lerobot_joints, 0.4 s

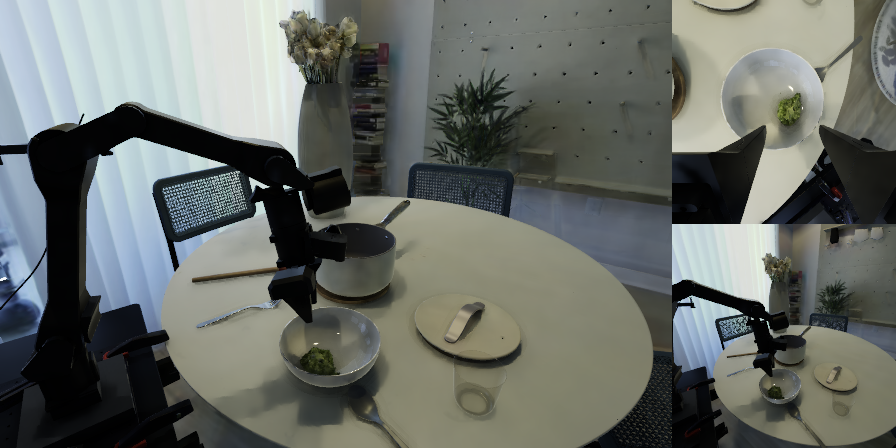R joints -15 104 81 -58 13 20, 346 -134 129, 8 -25 -96, -59 -79 15, 61. Camera 104 -575 488, 52 76 -39, 83 -56 -1
{"j1.pos": -15.2, "j2.pos": 104.3, "j3.pos": 81.5, "j4.pos": -58.5, "j5.pos": 12.8, "j6.pos": 19.7, "grip.pos": 71}

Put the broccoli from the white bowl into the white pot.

{"j1.pos": -17.0, "j2.pos": 109.4, "j3.pos": 80.4, "j4.pos": -55.1, "j5.pos": 12.9, "j6.pos": 20.5, "grip.pos": 73}
